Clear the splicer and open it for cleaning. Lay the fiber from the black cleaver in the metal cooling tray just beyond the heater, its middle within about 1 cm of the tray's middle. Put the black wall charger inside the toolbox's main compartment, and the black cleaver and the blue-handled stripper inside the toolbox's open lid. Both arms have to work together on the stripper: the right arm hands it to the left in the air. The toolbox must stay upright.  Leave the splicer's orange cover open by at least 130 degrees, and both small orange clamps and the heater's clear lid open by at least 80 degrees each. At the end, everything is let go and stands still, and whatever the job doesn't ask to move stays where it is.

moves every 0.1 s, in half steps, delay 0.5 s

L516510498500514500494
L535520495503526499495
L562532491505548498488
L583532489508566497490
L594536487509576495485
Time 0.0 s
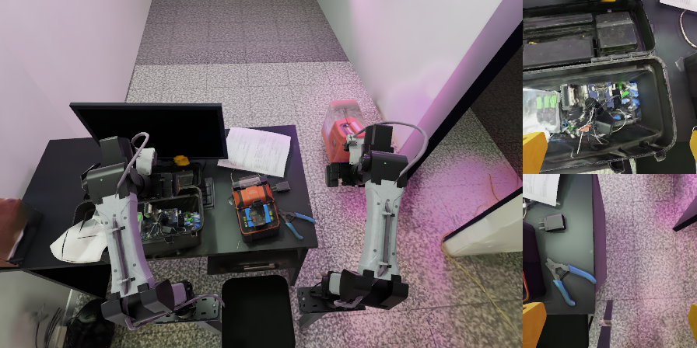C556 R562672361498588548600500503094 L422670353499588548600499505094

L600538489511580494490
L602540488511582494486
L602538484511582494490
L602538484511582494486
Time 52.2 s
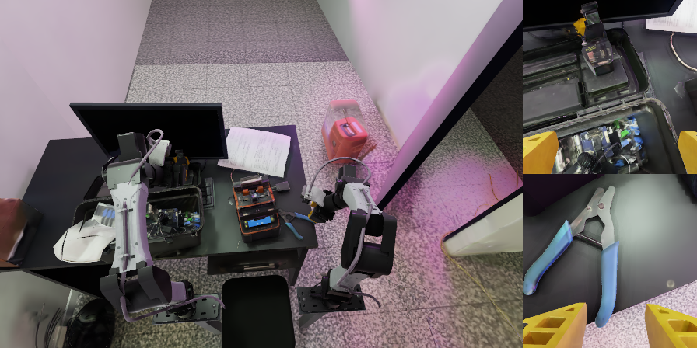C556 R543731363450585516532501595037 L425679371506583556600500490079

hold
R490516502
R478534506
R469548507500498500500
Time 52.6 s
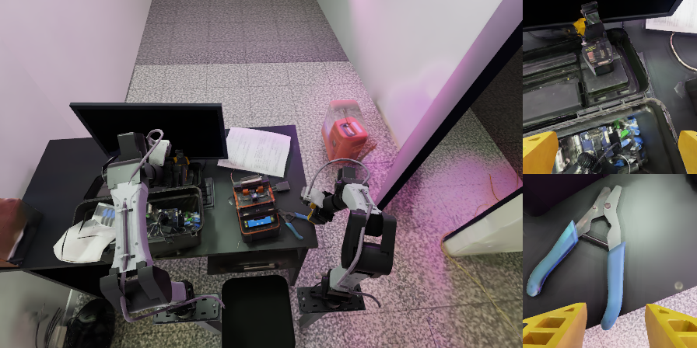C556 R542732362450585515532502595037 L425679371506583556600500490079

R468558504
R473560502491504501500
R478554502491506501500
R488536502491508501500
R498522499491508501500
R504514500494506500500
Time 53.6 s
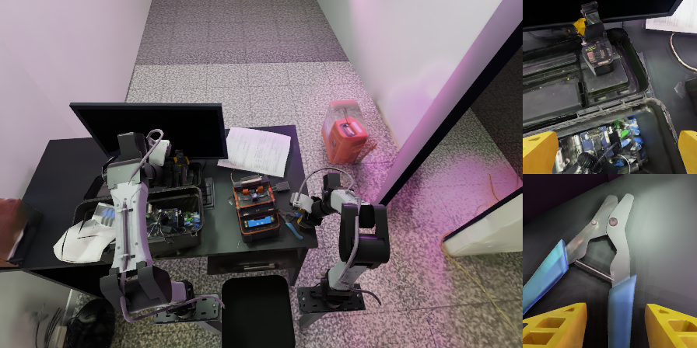C556 R534742363449584516528499596037 L425679371506583556600500490079

R504504502
R504504500
R504504502
R504502502
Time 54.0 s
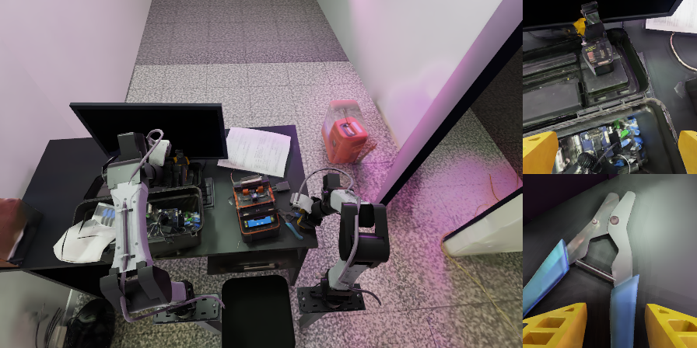C556 R534743363448584515528501596037 L425679371506583556600500490079

hold
hold
hold
hold
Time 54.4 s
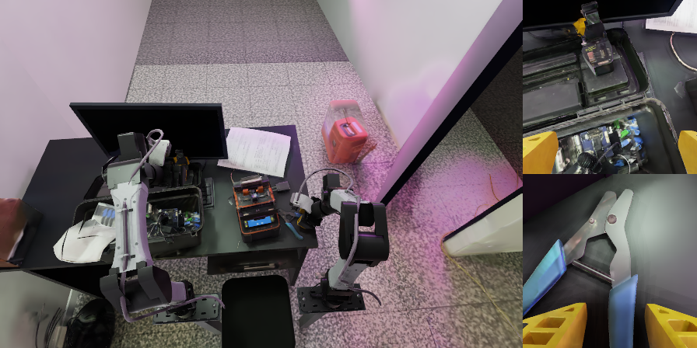C556 R534744363449584515530501596037 L425679371506583556600500490079

R500498500500500500463
R500498500500500500463
R500500500500500500484
R500500500500500500485
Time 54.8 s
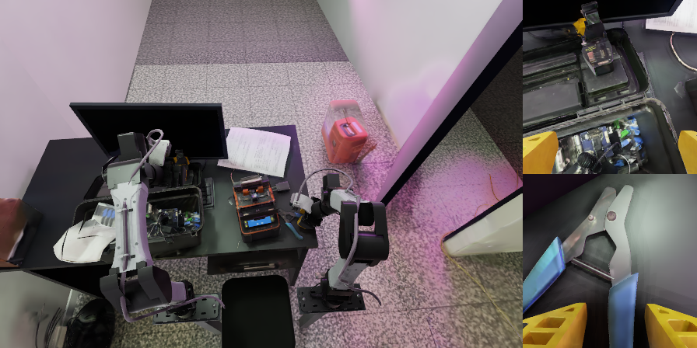C556 R534744363449585514530502595037 L425679371506583556600500490079

R500500500499500502485
R498498499
R500498500
hold
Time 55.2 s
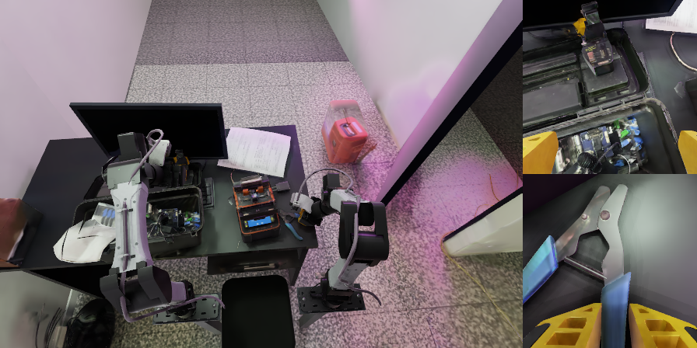C556 R535744363449585515530501595016 L425679371506583556600500490079

hold
R497474501
R497450501
R497420507500502504490
R496396526508506508490
R491376537505518524490
R484370534495526539490
R481366531506544544490
R477362534524558542490
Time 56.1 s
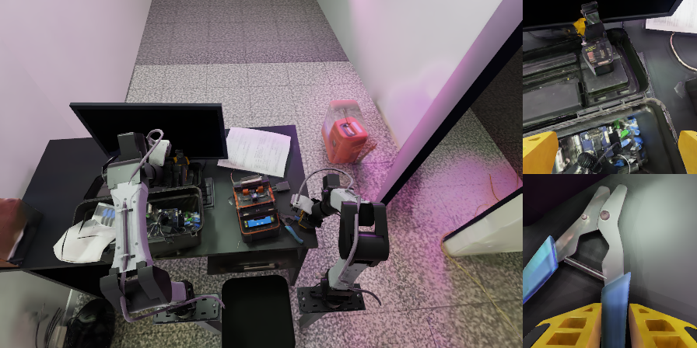C556 R534742359449586508530509595016 L425679371506583556600500490079

R468360524527564544490 L510498496496496490500
R462374502515562552490 L521496491491492479500
R452402491499552560490 L539490490488486460493
R443416487491544563490 L552476494489480448493
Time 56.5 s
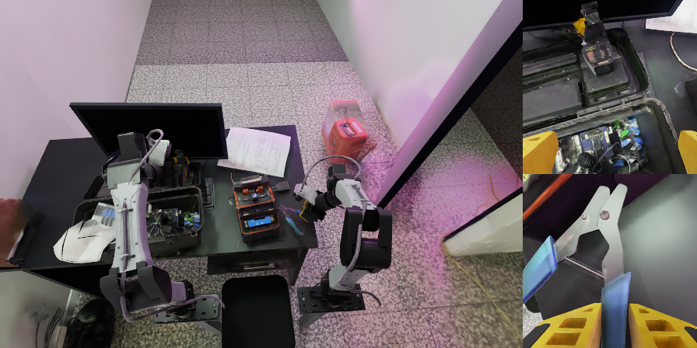C556 R534728361443582507537518591016 L425679371506583556600500490079

R429430483483534567490 L563468494489478439491
R423440481478528569490 L568466492488476434494
R418456479466522570490 L570466492487474432492
R414466477459518572490 L571466491486474429495
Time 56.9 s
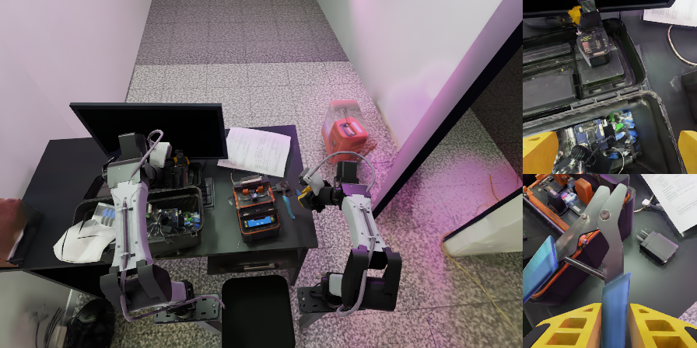C556 R531707367437565542561508579016 L427681368509585551600494493077

R408476477453514571490 L571464491484474428493
R405484478447512571490 L573466487482474428495
R407490483440512571490 L573468485482472428492
R410498488432512569490 L573472481481472427494
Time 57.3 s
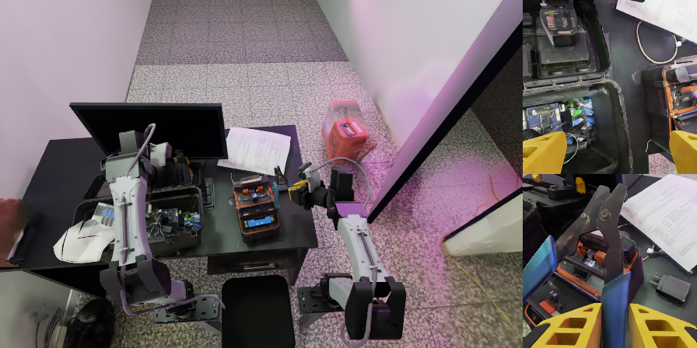C556 R520696367429544555568526568016 L435680366527585545594467506066

R412506494425512571490 L573468476481472427492
R413504496421512571490 L576464473479474424495
R434504503417516574490 L577464471478476424492
R454504507416518578490 L578466468473478424494
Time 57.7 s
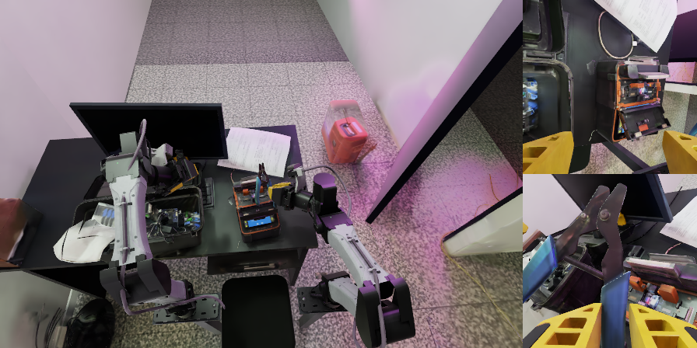C556 R502691364417524550554557562016 L445677364547577543578441521057

R484506513436518556490 L575468466472482428493
R500508515455516531490 L573468465469484429495
R509496515478514517490 L560474466468486437495
R507486509494510510490 L548480468465488442500
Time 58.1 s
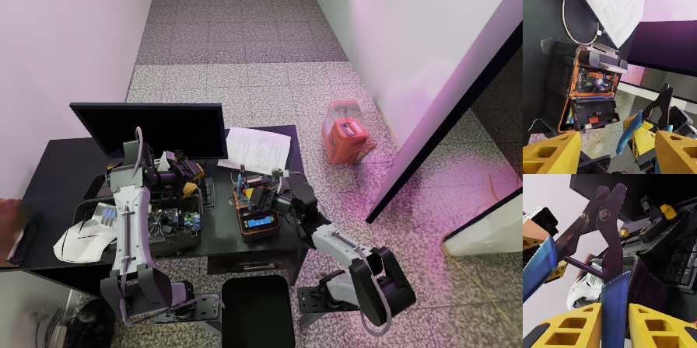C556 R486690361411509544530584545016 L452676363561564546554423535048

R507486505499508508490 L532488476471494460500
R505488504502506505490 L521492481477498473500
R504492502501506503490 L514494486487500484500
R502494501 L511492489493502491500
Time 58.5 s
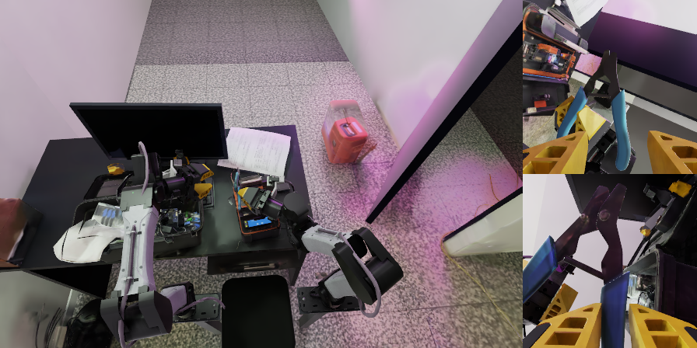C556 R479692360412499548505599511016 L464672360575542551519412544038

R503494499 L510492487496504494500
R503494499 L509492489498504495500
R501494498 L508492490
R501492498 L505494493
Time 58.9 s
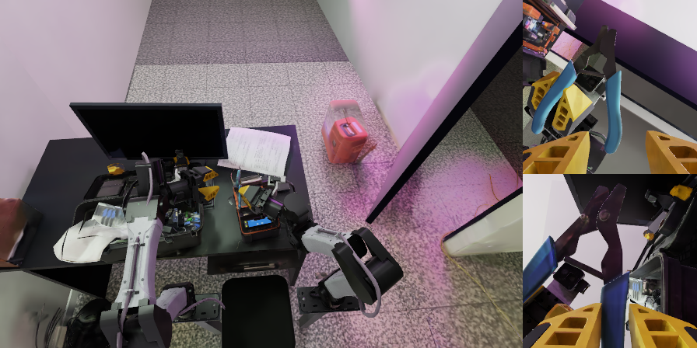C556 R480691361414497551502600508016 L468670358579534551501416554036

R501494498 L502498496
hold
hold
hold
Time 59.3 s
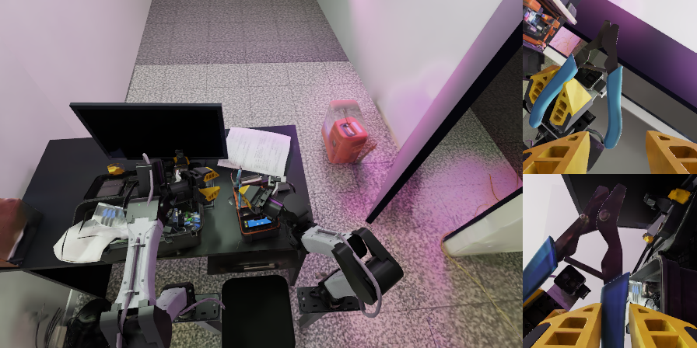C556 R480691362415497552502600508016 L469670357580533550499418557036

hold
hold
hold
L518510514
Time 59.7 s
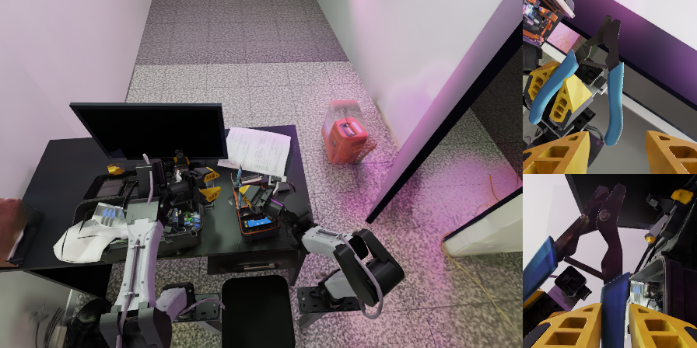C556 R480690361415497552501600508016 L469669357581532549498417556036

L539520527
L554530537
L554542546489494500500
L544542546487490501500
L536540543487488501500
L517526531488488502500
L504520521490488502500
L496512516495490502500
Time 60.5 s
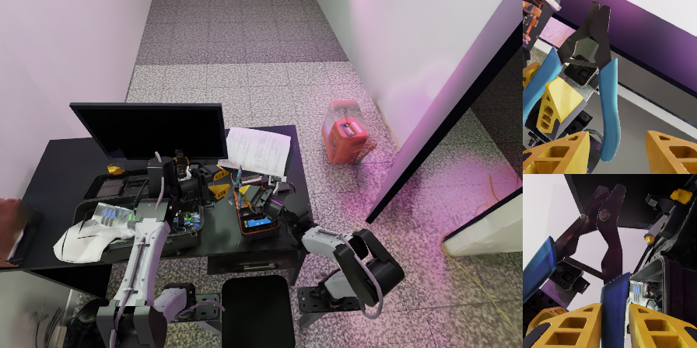C556 R480690361415497552501600508016 L476669359583529547501414551036

L497510512497492503500
L498508510497494501500
L498508510497494501500
L499508508
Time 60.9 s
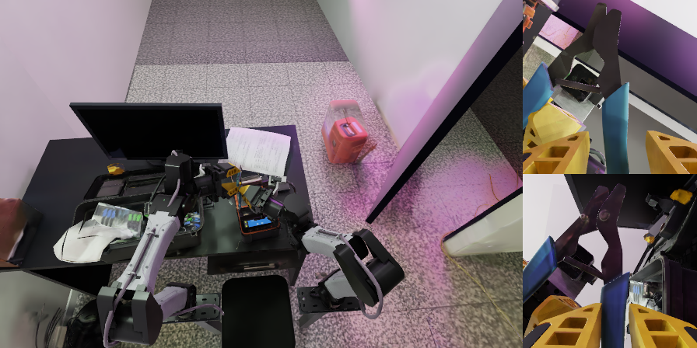C556 R480690361415497552502600508016 L483674364583531547500416554036

L498506506
L498504504
hold
hold
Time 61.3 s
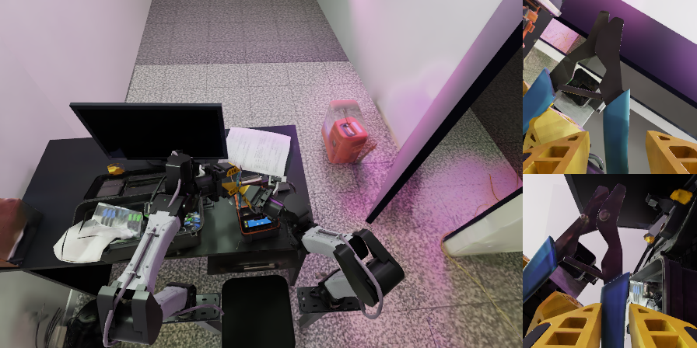C556 R480690361415497552502600508016 L483675365582531548500417555036

hold
hold
L500500500500500500464
L500500500500500500464
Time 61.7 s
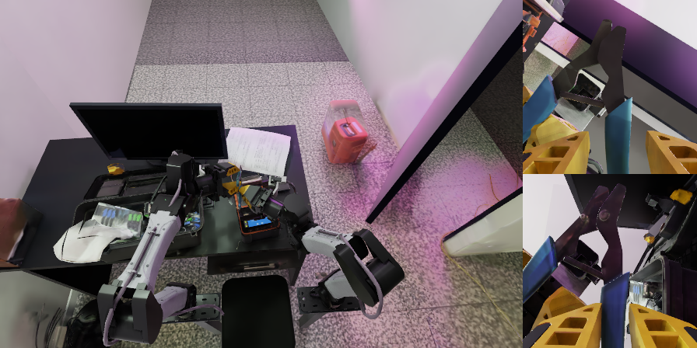C556 R480690361415497552502600508016 L483676366581532549499417556036

L500500500500500500485
L500500500500500500485
L500500500500500500485
hold
hold
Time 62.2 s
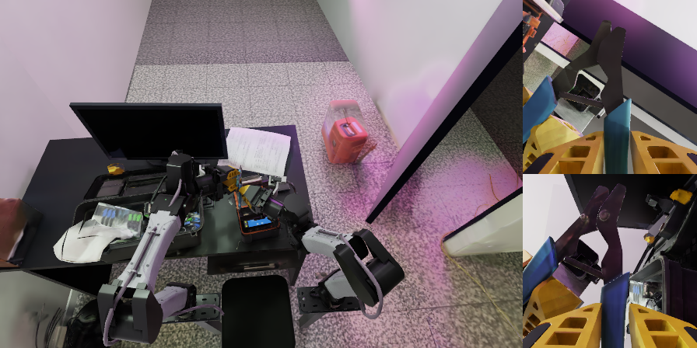C556 R480690361415497552502600508016 L483676366581532550499417556016

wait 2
R500500500502500501519
R500498500502500501519
R500500500500500500515
R500506500 L501496498
R500504500 L501494498
R500504500 L501494498
R500504500 L501494498
L501494498
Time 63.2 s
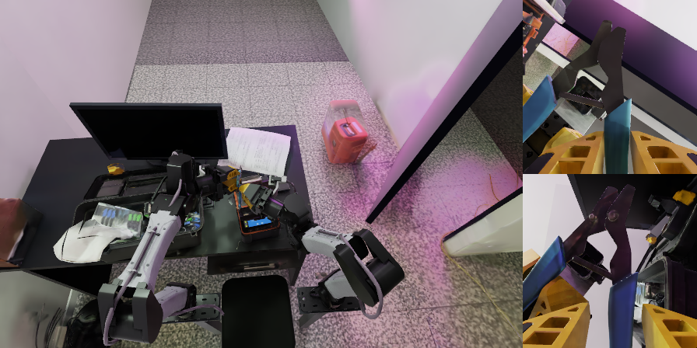C556 R480689361415496552501600510033 L483676366580533550499418557016

L501494498
L501494498
L501494498
L501494498
L501494498
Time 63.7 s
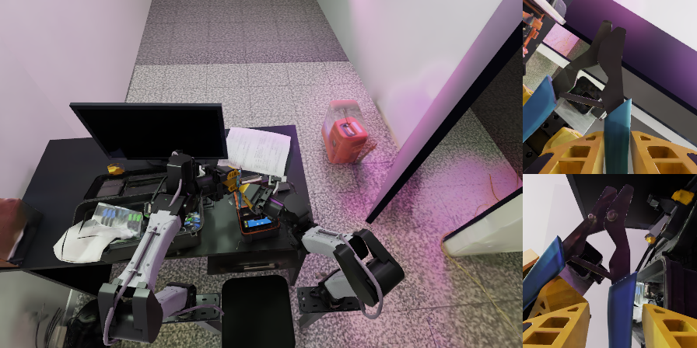C556 R480690361415496552501600509033 L483676366580533550499418557016

L501494498
L501494498
L501494498
L501494498
L501496498
L501496498
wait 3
R523502486
R548504472
R569512470522498474500
R572524478540496445500
R559520494556486428500 L472498504
R544506508566476424500 L443498507
R533486525567466428505 L400498517510492524490
R531478530565460432505 L374496526519486547490
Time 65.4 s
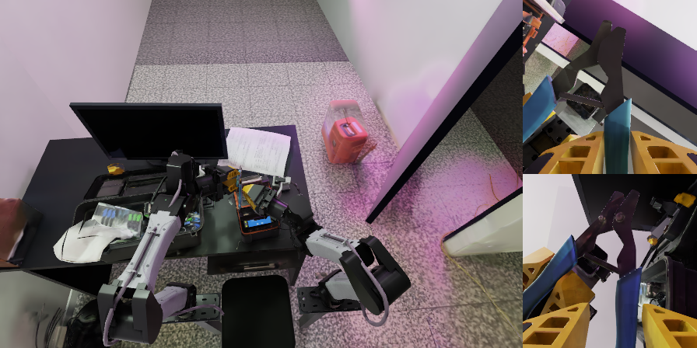C556 R485688360416497553502599510033 L483676366580533550499417556016

R530480536561454437505 L362502536524492566490
R531490539555450441500 L353512547522498578490
R532490544550448447500 L348524554513508583490
R531490545548444453500 L344528552506516585490
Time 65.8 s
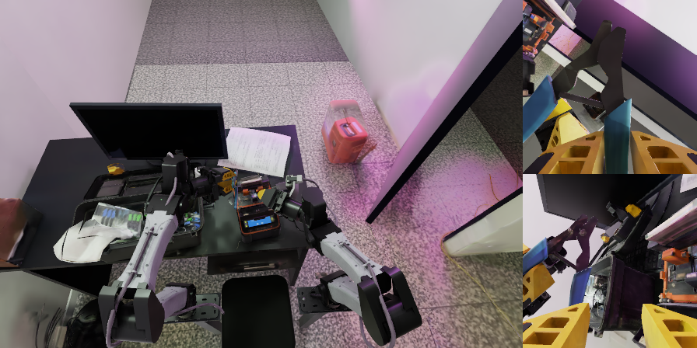C556 R497696361417522552538590522034 L477677365579536549498421561016

R532490548547442459500 L340530551499530582490
R533492551546442463500 L337532547493538579490
R534494553545440465506 L334536546492548577490
R536496554544440466506 L334540539490554576490
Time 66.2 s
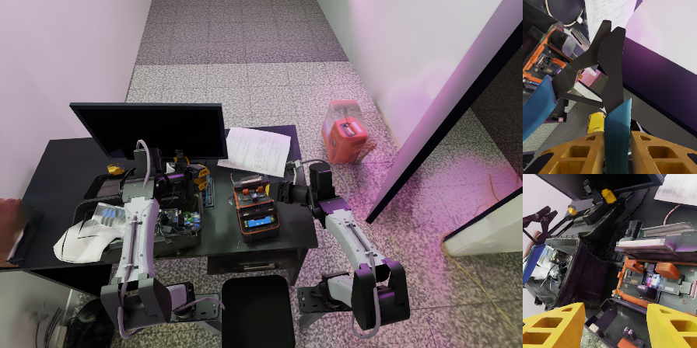C556 R505696367419543541559568545040 L456677368563556554514423563016

R539502557544438468505 L331540536492548581490
R543510559542438466500 L329540535494540586490
R543518559542434466500 L332540523487532588490
R542526556541430465500 L333544515479528587490
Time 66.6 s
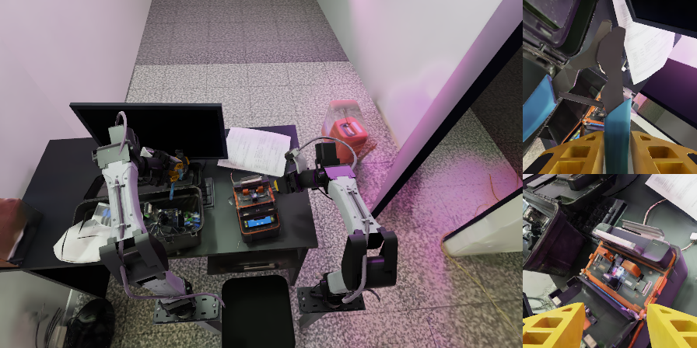C556 R512696373423558525558548566041 L433680374545578542546439565016

R539532553537424468500 L342554510468524582490
R538538550535422469500 L348560506459522578490
R537546548539426464506 L351578503464516556490
R535550545541434459506 L351594499468508534490
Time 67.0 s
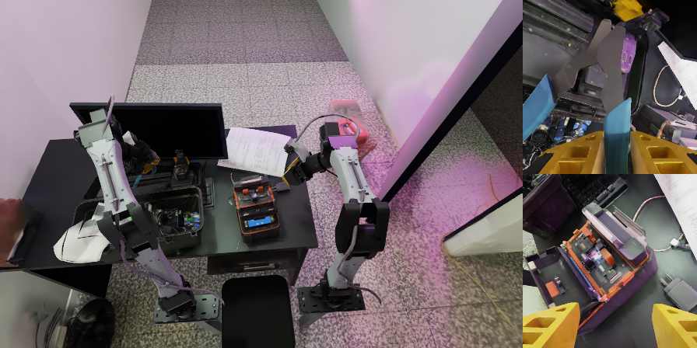C556 R519695380428568511541530586047 L409683382520592534577463552016

R534578542525448465500 L365618492478504521490
R531606545506460474500 L382634486484502513490
R513644538492474484500 L427626472482504506490
R499664528489484491500 L455596468483504504490
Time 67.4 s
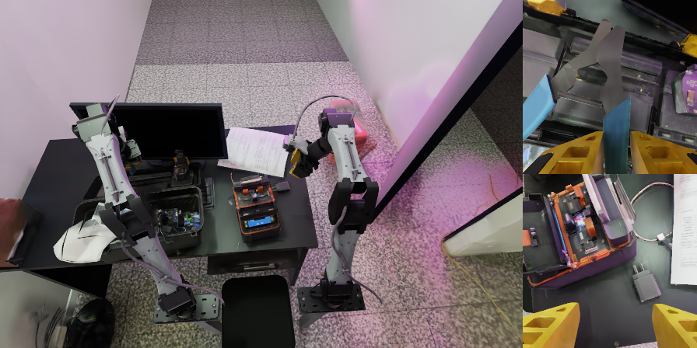C556 R524697388438579497510511599049 L389689386489596525590499543016

R490640509489492495500 L471562477490504504490
R482618490486494498500 L480544481493502506490
R485578485486496498500 L482528480493500506490
R488552482487498499500 L486512477493498506490
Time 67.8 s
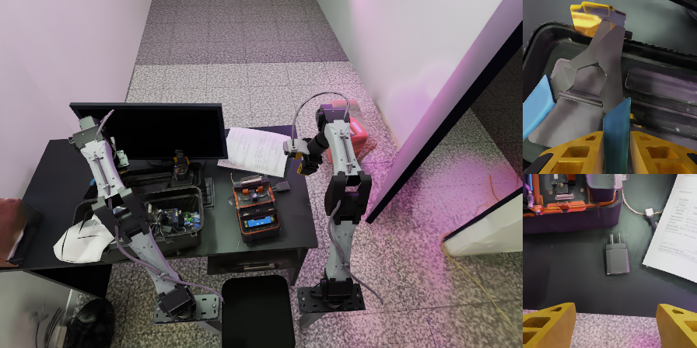C556 R530707396452588496486497599052 L369707389480596519590510542016

R493538486489498500500 L486502477493498506490
R493534486489500500500 L486504477494498504490
R492532488489500500500 L485504479494498504519
R492532488489500500500 L485504479494498504519
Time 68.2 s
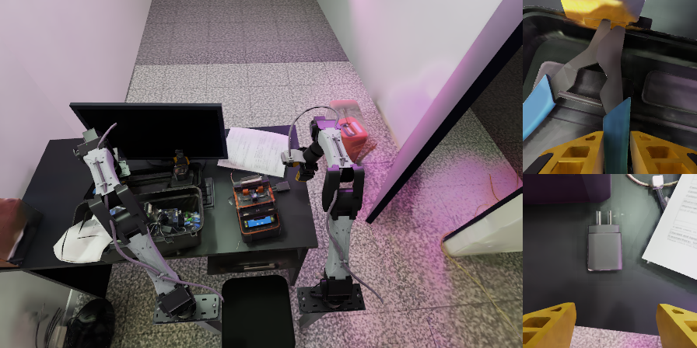C556 R530724400455589495482496598052 L367718388481597517591511540016

R494528489491500501500 L485504479494498504515
R497522492493500501500 L489502485
R497512497 L496500494
hold
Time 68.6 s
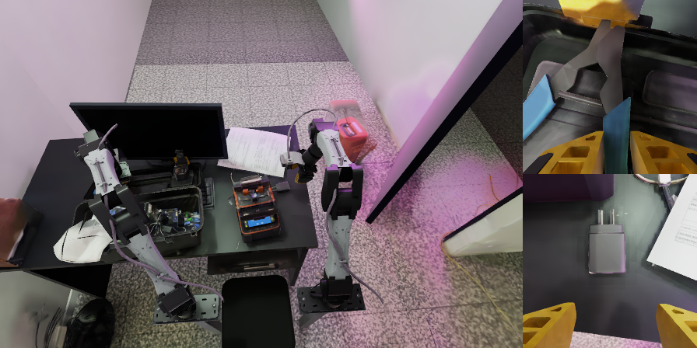C556 R529726400456590493481498598052 L367719388481597517591511540017

hold
hold
hold
hold
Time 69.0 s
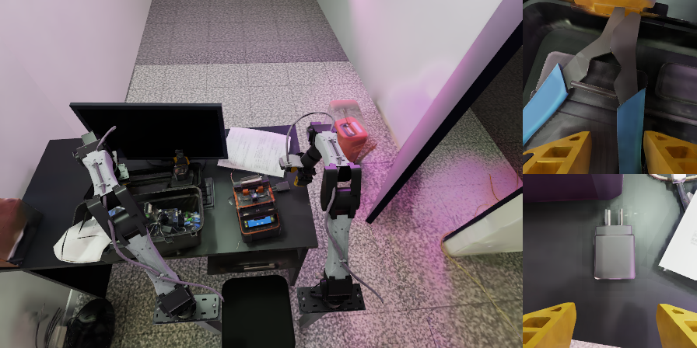C556 R529730398456589490480501598052 L365719385479597515591513540033

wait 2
R488518497
R476538494
R469550487496502500500
R467552486
R472546488
R478542491
R488524493
